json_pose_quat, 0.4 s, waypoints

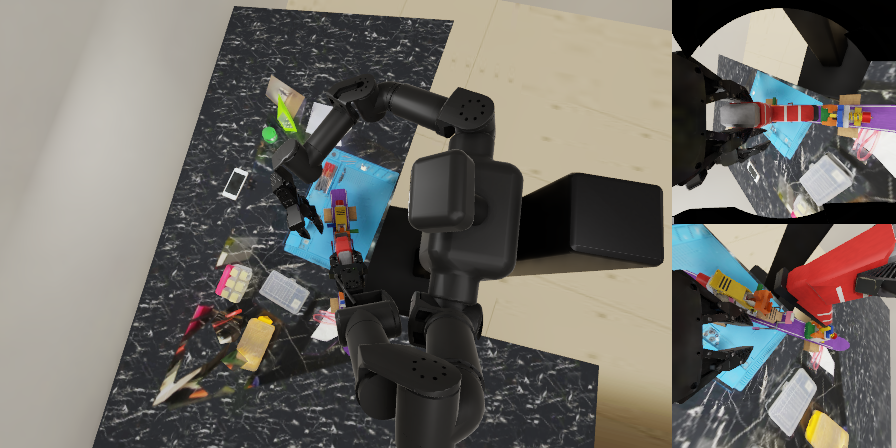R 363 46 123, -45 37 -81, 81 55 -20, 40. L 239 114 274, 17 -49 -86, 94 35 -1, 46. Camera 245 211 1259, 4 -19 -98, -98 -21 0
{"right": {"position": [0.363, 0.046, 0.123], "rotation": [0.300, -0.471, -0.828, -0.052], "gripper": 0.040}, "left": {"position": [0.239, 0.114, 0.274], "rotation": [0.219, 0.549, 0.791, -0.157], "gripper": 0.046}}

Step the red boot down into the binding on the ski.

{"right": {"rotation": [0.300, -0.472, -0.827, -0.053], "gripper": 0.041}, "left": {"position": [0.240, 0.104, 0.262], "rotation": [0.218, 0.566, 0.780, -0.154], "gripper": 0.000}}
